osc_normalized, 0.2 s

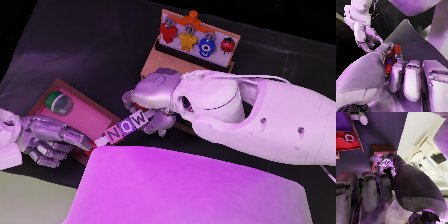R 322 115 174, -25 23 -94, -72 -69 2, 31, tips -49 -75 199, -46 -116 198, -26 -77 97, -6 -78 92, 12 -86 82. L 237 205 171, -20 -98 0, 1 0 -100, 18, tips -45 83 193, -43 113 194, -27 81 95, -5 83 90, 13 89 80. Camera 174 24 794, 27 6 -96, 21 -98 0

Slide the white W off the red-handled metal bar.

[0.053, -0.057, 0.000, 0.000, 0.000, 0.000, 1.00, 0.000, 0.000, 0.000, 0.000, 0.000, 0.000, 0.000, 0.000, 0.000, 0.000, 0.000, 0.000, 0.000, 0.000, 0.000, 0.000, 0.000, 0.000, 0.000, 0.000, 0.000, 1.00, 0.000, 0.000, 0.000, 0.000, 0.000, 0.000, 0.000, 0.000, 0.000, 0.000, 0.000, 0.000, 0.000, 0.000, 0.000]
